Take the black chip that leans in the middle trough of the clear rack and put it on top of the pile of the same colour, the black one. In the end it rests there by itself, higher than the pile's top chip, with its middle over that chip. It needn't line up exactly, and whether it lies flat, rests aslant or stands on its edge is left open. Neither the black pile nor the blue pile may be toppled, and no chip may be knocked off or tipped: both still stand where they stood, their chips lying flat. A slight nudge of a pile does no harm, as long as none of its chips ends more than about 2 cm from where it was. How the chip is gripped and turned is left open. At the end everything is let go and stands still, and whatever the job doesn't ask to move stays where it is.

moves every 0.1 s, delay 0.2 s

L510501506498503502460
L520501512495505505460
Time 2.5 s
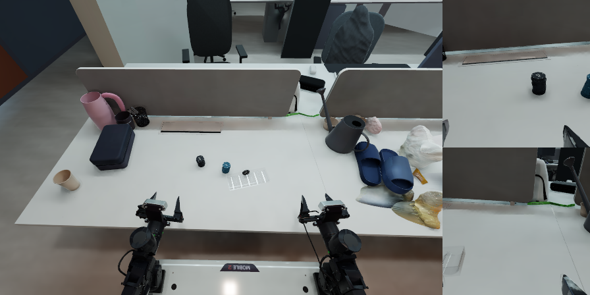C551 R587668330493505600600497507088 L446670330512507599599506487088

L532496519495508508461
L538490525496510510479
L546491531494513512492
L551494534492514513500
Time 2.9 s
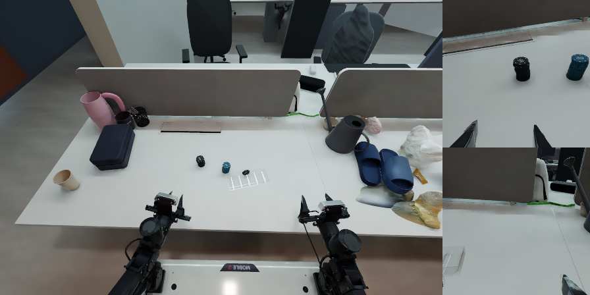C551 R587668330493505600600497507088 L459675336524523594595512473035

L554498535490516514500
L554501534488517515500
L554507532486519517500
L554512530484520518500
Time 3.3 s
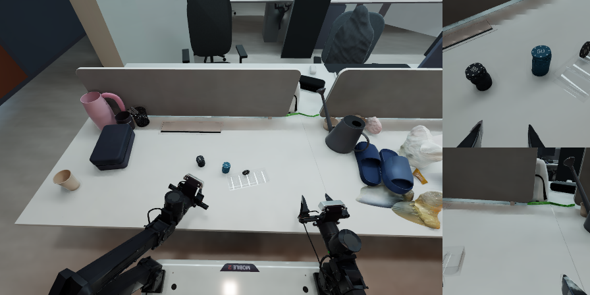C551 R587668330493505600600497507088 L482676351538546580582524448034

L551516527483521519500
L548516525483522519500
L544519522482522519500
L542520519482522519500
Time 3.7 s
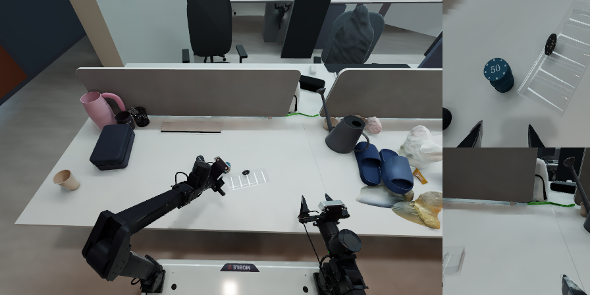C551 R587668330493505600600497507088 L500681362543568559561526426034

L534519514483520517500
L527517509484518515500
L519514506487514513500
L514511502490512511500
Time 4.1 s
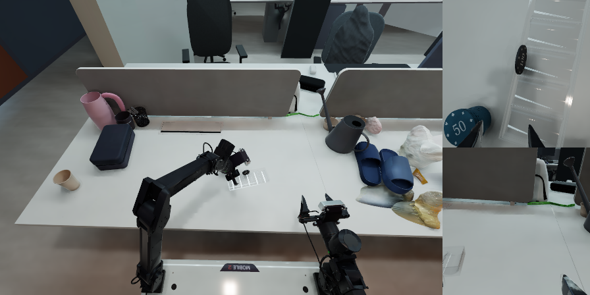C551 R587668330493505600600497507088 L517689372537588530533517407034

L509508500493508506500
L507505500496504503500
L503500500
L501497499
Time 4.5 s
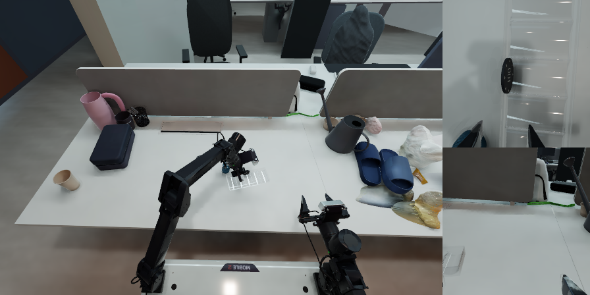C551 R587668330493505600600497507088 L521693373532593519524512404034

L500496499
L500496500
L500496500
L500497500
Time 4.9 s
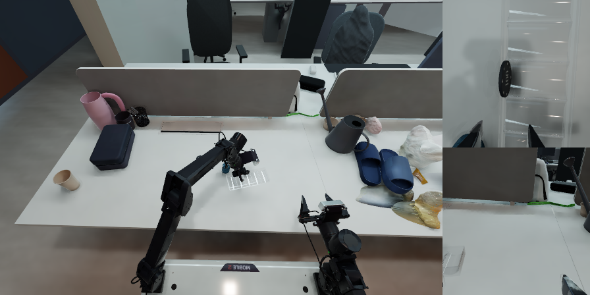C551 R587668330493505600600497507088 L521693373532593519524512404034

hold
hold
hold
hold
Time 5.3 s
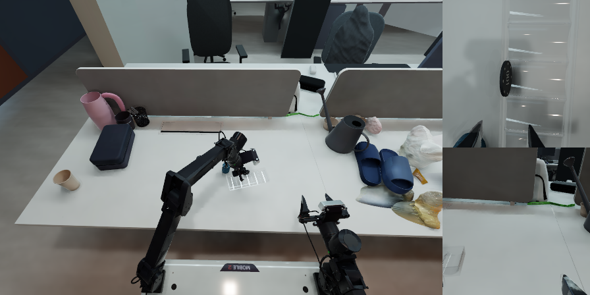C551 R587668330493505600600497507088 L521693373532593519523512403034

L507506502500501500500
L512511504500502500500
L514513503500503500500
L509508501
L506506502
L505507503
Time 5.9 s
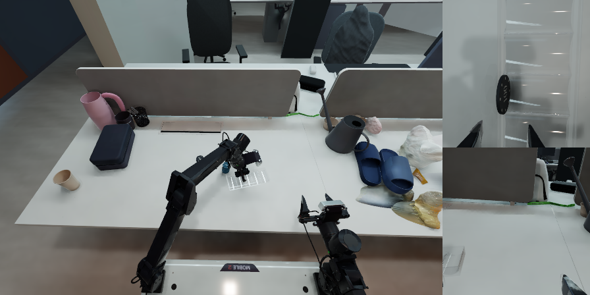C551 R587668330493505600600497507088 L525697374532593518521512403034

L505509503
L505508502
L505506503
L505506503
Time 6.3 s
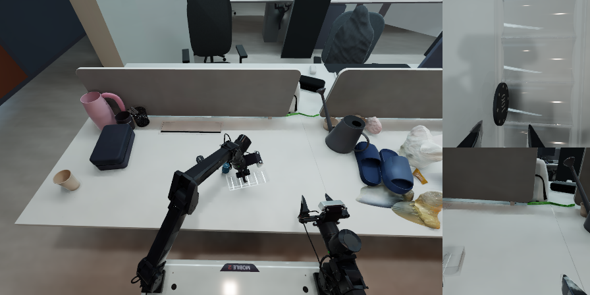C551 R587668330493505600600497507088 L526699374532593518520511403034

L505506503
L504504502
L502502502
L501500502
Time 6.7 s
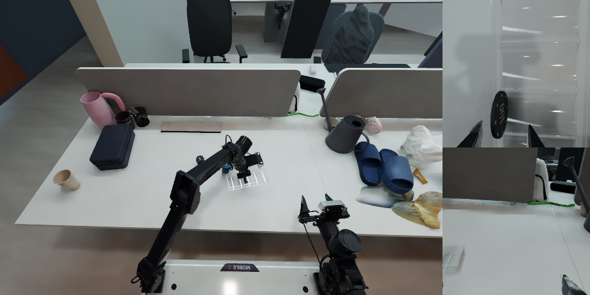C551 R587668330493505600600497507088 L527702375532593518520511403034

L501500502
hold
hold
hold
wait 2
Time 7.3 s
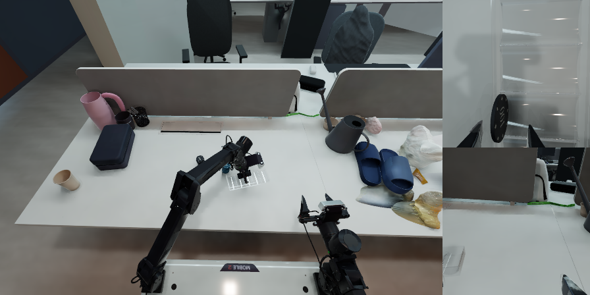C551 R587668330493505600600497507088 L528702375533593518520512403034

L500500500500500500465
L500500500500500500465
L500500500500500500480
hold
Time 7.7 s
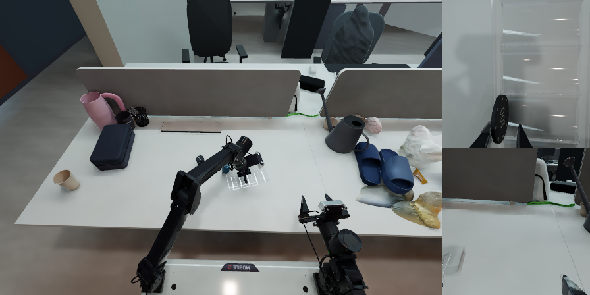C551 R587668330493505600600497507088 L528702375533593518520512403002

hold
hold
L500494499
L500487498
L499476495
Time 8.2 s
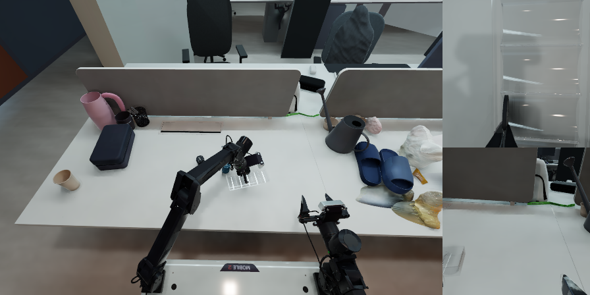C551 R587668330493505600600497507088 L528701375533593518520512403002

L499467492
L494461492504501503499
L490460493507501507499
L488469497508501507499
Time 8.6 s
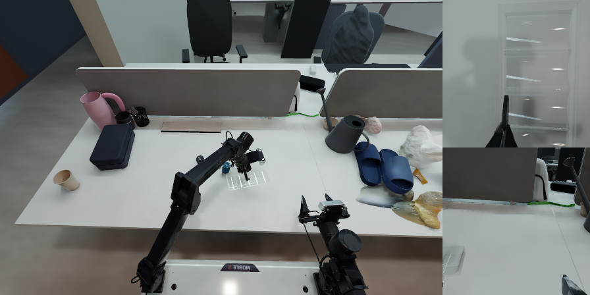C551 R587668330493505600600497507088 L528692374532593519520513403002

L486480498506502506499
L490490499503501504499
L494495499
L497497499
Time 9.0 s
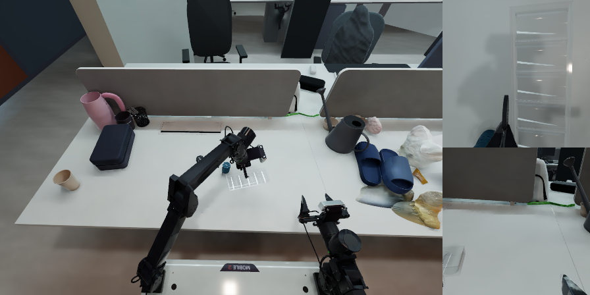C551 R587668330493505600600497507088 L525683374526593526518522404002

L498496499
L498496499
L497497500
L498497500
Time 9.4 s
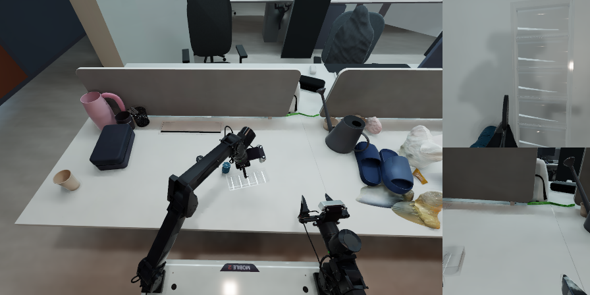C551 R587668330493505600600497507088 L524683374526593526518522404002

L499497500
L499498500
hold
hold
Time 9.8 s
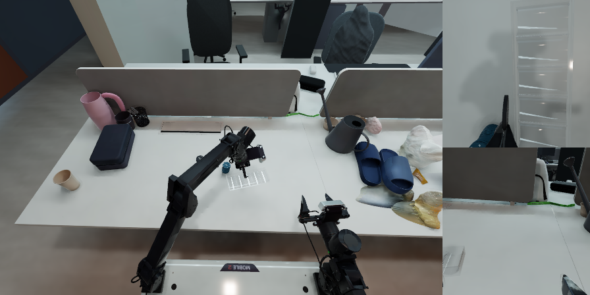C551 R587668330493505600600497507088 L524683373526593526517522404002

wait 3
L488497504503501502499
L476494508506501505499
L457492517510501507499
L445493523513501509499
L439496526513502510499
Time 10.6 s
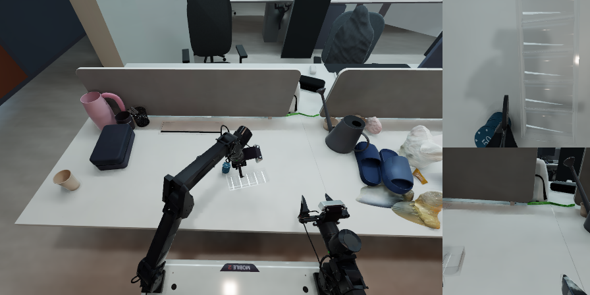C551 R587668330493505600600497507088 L515680375521593531514529405002

L440498527513502509499
L441502525513503509499
L441503525513503510499
L450504523513503509499
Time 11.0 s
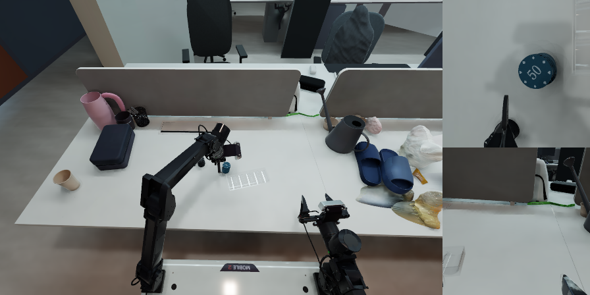C551 R587668330493505600600497507088 L487680385510588546507546411002

L458506520512503508499
L472507515509502507499
L483506511508502505499
L494503506505501503499
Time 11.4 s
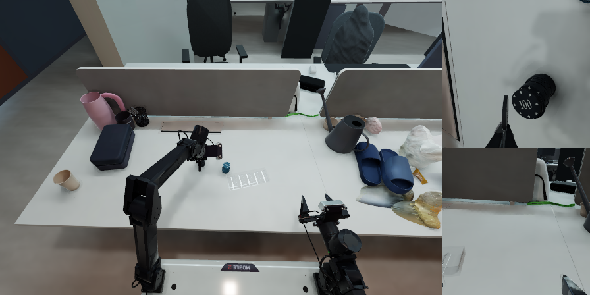C551 R587668330493505600600497507088 L471683391502583556500556417002

L499500504
L500500503
L501500502
L501500502
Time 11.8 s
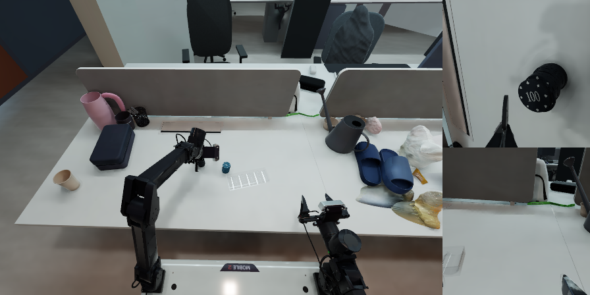C551 R587668330493505600600497507088 L471683391501581559498559419002

hold
hold
hold
hold
hold
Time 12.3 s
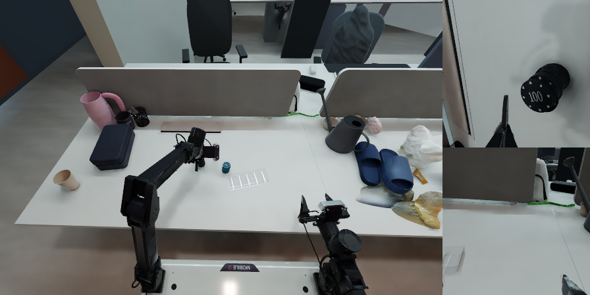C551 R587668330493505600600497507088 L471683392501581559498559420002

L499507499
L499511498
L499510498
L499508499
L500508500
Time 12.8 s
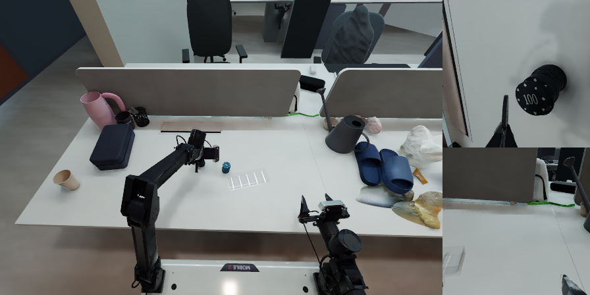C551 R587668330493505600600497507088 L471685391501581559498559419002

L499509499
L499508500
L499509499
L499510500
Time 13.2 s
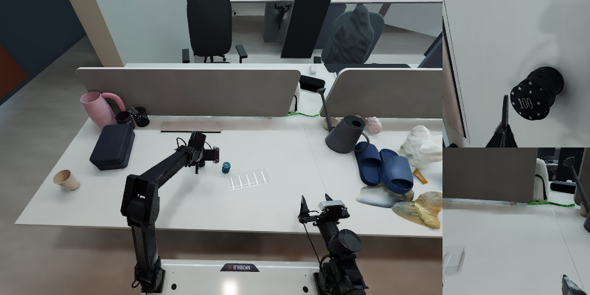C551 R587668330493505600600497507088 L471687391501580560498560420002

L499508500
L499505500
L499503499
L499503499
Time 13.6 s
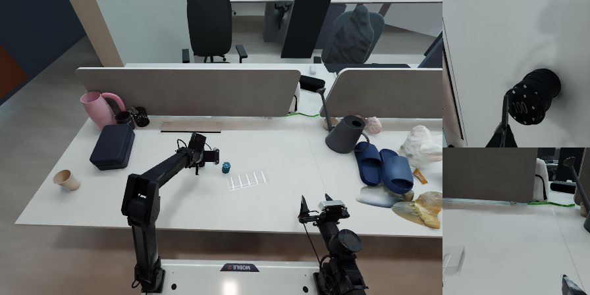C551 R587668330493505600600497507088 L471689391501580560498560420002

L499503499
L500502500
L500502500
hold
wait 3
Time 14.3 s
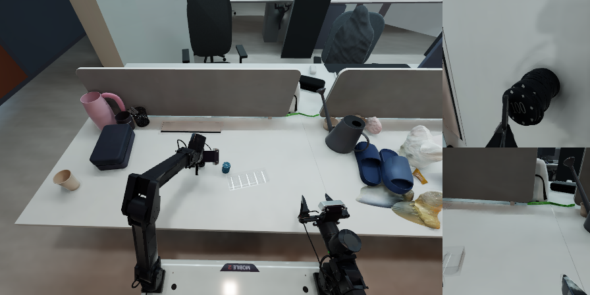C551 R587668330493505600600497507088 L470690391501580559498559420002

L501500499500501499540
L501500499500501499540
L500500500500500500540
L500498501501500500527
L500498501501500500514
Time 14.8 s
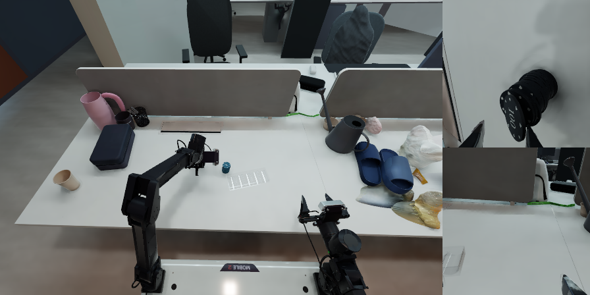C551 R587668330493505600600497507088 L470690391502581559498559419045

L500499500500500500505
hold
hold
hold
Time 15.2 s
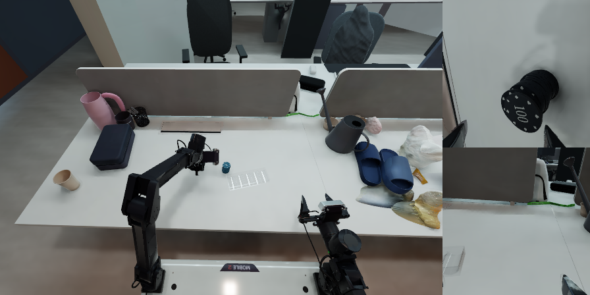C551 R587668330493505600600497507088 L470690391502581559498559419059

L500493495
L499486491
L499473486
L499466481
L500463480
L500462482
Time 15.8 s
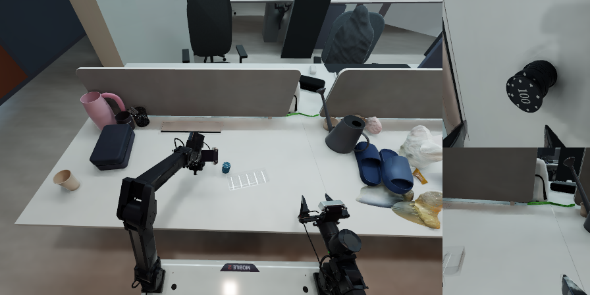C551 R587668330493505600600497507088 L470680386502581559498559420059

L499477489
L499493495
L499502498
L500502499
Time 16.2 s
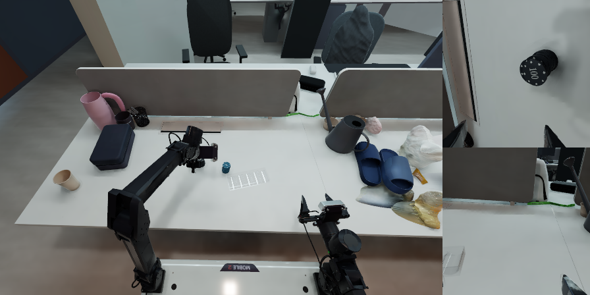C551 R587668330493505600600497507088 L470671383502580560498560420059

hold
hold
hold
hold
hold
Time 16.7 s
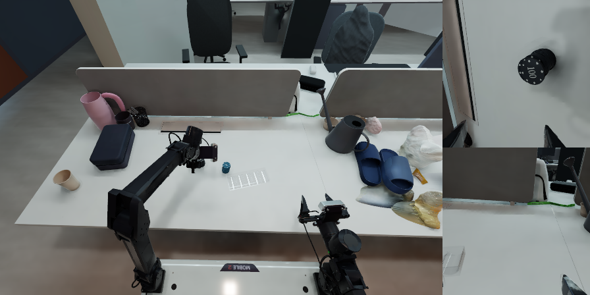C551 R587668330493505600600497507088 L470671382502580559498559420059

hold
hold
hold
hold
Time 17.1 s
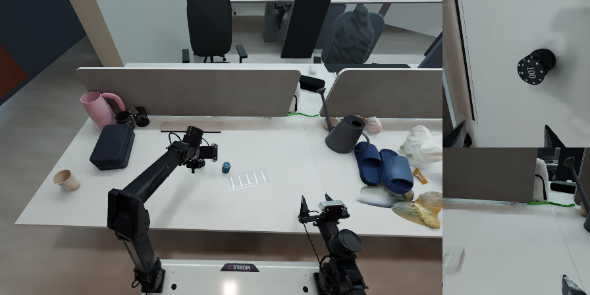C551 R587668330493505600600497507088 L470671382502581559498559419059

hold
hold
hold
hold
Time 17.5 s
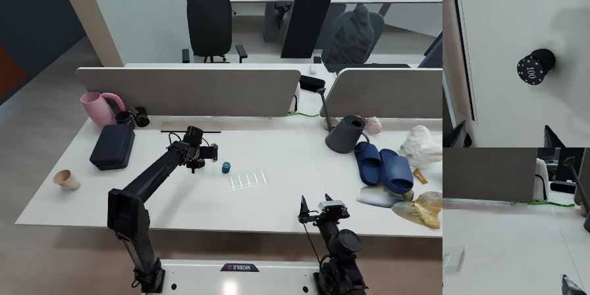C551 R587668330493505600600497507088 L470671382502581559498559419059

done
